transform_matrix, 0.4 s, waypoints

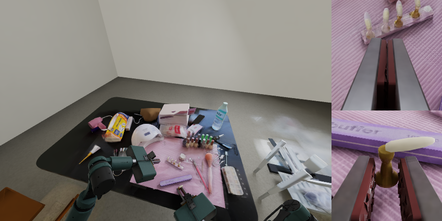R 350 -74 19, 84 43 -33, 46 -89 0, 10. L 448 39 111, 39 -63 -67, -86 -51 -2, 0. Base. Camera 156 0 654, 79 -1 -61, -1 -100 0
right matrix: 0.293 0.456 0.840 0.350 0.148 -0.890 0.432 -0.074 0.944 -0.002 -0.329 0.019; gripper: 0.010
left matrix: 0.327 -0.859 0.394 0.448 -0.580 -0.511 -0.634 0.039 0.746 -0.021 -0.665 0.111; gripper: 0.000
base: 0.000 0.000 0.000

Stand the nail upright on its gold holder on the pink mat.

right matrix: 0.294 0.456 0.840 0.351 0.148 -0.890 0.432 -0.074 0.944 -0.003 -0.329 0.016; gripper: 0.000
left matrix: 0.328 -0.859 0.394 0.448 -0.579 -0.512 -0.634 0.039 0.746 -0.020 -0.665 0.111
